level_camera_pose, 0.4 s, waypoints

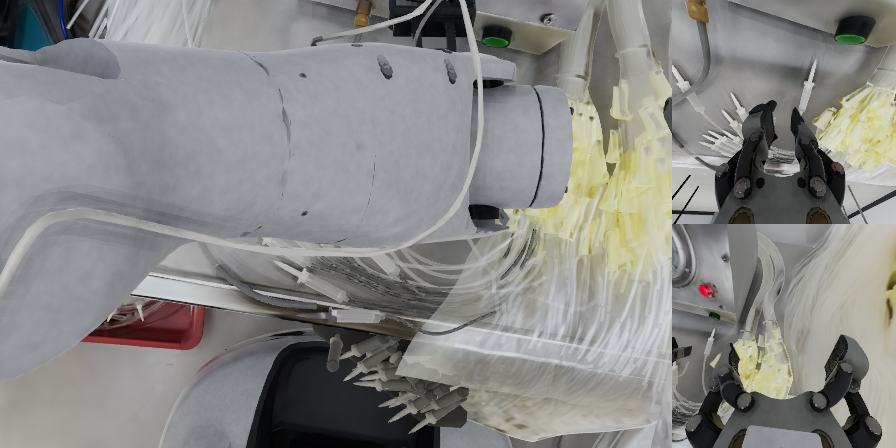R 332 619 123, 0 60 80, 100 -2 2, 121. L 91 718 114, 0 98 21, 100 0 0, 18. Camera 763, 0 100 3, 100 0 0
R583655281500560580600498502121 L523679279500598521600500500018

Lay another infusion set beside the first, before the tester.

L506680272495598521598500522018
